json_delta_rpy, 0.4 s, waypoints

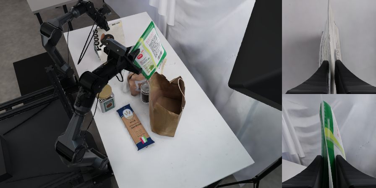R 268 -146 599, 87 47 -13, 46 -88 -9, 15. L 327 441 257, 46 8 -88, 10 -99 -3, 7. Camera 23 -745 1217, 24 53 -81, 91 -41 0

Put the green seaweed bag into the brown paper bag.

{"right": {"position": {"x": 27.8, "y": -55.5, "z": 1.3}, "rotation": {"roll": 1.2, "pitch": -1.4, "yaw": 3.2}, "grip": 0.00}, "left": {"position": {"x": -10.2, "y": 49.0, "z": -7.0}, "rotation": {"roll": -1.3, "pitch": 0.0, "yaw": 2.8}, "grip": 0.00}}
